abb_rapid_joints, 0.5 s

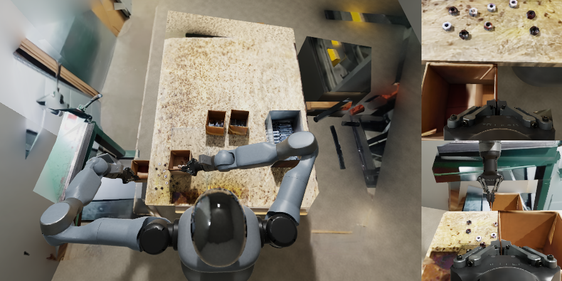R joints -153 -62 93 113 75 -11 3, 318 189 110, 3 80 -60, 100 -4 -1, 3. L joints 134 6 -66 -83 -24 -20 56, 308 454 -30, -2 -43 -90, -100 4 0, 3. Camera 12 10 1281, 38 0 -93, -3 -100 -2
T_ROB_R: MoveAbsJ [-153.0,-62.3,93.3,113.1,75.2,-11.5,2.8], vmax, fine, tool0;
T_ROB_R: g_MoveTo 2.9;
T_ROB_L: MoveAbsJ [133.7,5.7,-65.7,-82.6,-24.2,-20.1,56.2], vmax, fine, tool0;
T_ROB_L: g_MoveTo 3.0;

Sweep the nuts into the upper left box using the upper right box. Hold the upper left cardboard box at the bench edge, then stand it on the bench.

T_ROB_R: MoveAbsJ [-154.2,-74.8,96.2,105.2,80.5,-13.3,6.6], vmax, fine, tool0;
T_ROB_R: g_MoveTo 0.3;
T_ROB_L: MoveAbsJ [133.7,5.7,-65.7,-82.7,-24.1,-20.1,56.1], vmax, fine, tool0;
T_ROB_L: g_MoveTo 0.0;
